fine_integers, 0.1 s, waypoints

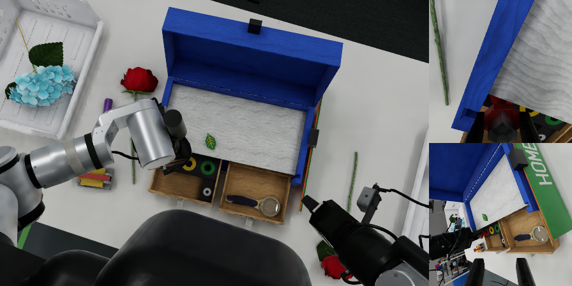R 261 -190 215, 43 63 -65, -24 -61 -75, 37. L 285 151 82, -2 -3 -100, 50 -87 2, 39. Camera 168 -9 1071, 19 6 -98, 30 -95 0
26058,-19031,21477,-22497,5173,-3965,3708,28526,15064,8153,30124,8090,-341,3936

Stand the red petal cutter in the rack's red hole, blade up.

26095,-19063,21501,-22510,5157,-3963,3816,28766,14926,8179,30092,8086,-353,0
